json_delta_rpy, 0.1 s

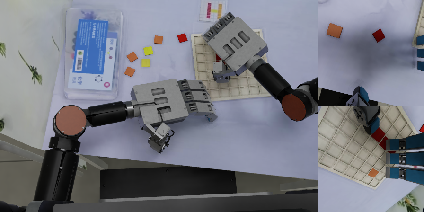R 477 -167 24, 5 -30 -95, -100 0 -5, 29, tips -99 -65 136, -96 -107 133, -70 -123 129, -44 -138 125. L 270 -2 34, -13 15 -98, 70 -69 -20, 142, tips -105 37 147, -155 202 129, -125 219 128, -94 234 127. Camera 85 36 907, 28 -1 -96, -4 -100 0

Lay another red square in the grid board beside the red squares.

{"right": {"position": {"x": 5.2, "y": -0.2, "z": -0.1}, "rotation": {"roll": 0.4, "pitch": -1.5, "yaw": 1.6}, "grip": 0.14, "thumb": {"thumb_x": 0.1, "thumb_y": -1.6, "thumb_z": -1.1}, "index": {"index_x": 3.7, "index_y": 5.7, "index_z": -4.3}, "middle": {"middle_x": 3.6, "middle_y": 6.1, "middle_z": -4.6}, "ring": {"ring_x": 3.2, "ring_y": 5.9, "ring_z": -4.5}}}
